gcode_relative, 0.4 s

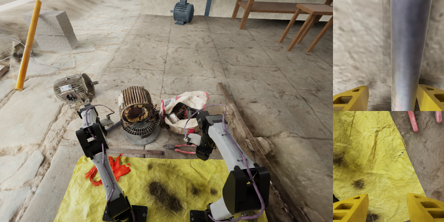R 261 -160 153, -5 -8 -100, 91 -42 -1, 41. L 427 484 -9, 4 5 -100, -64 -77 -7, 48. Camera -69 17 828, 66 3 -75, 7 -100 2

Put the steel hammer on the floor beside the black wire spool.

T1 G91 G1 X0.0 Y0.0 Z0.0 A0.0 B0.0 C0.0 S40.7
T2 G91 G1 X-28.3 Y-6.5 Z55.1 A2.4 B-3.7 C-0.1 S49.7
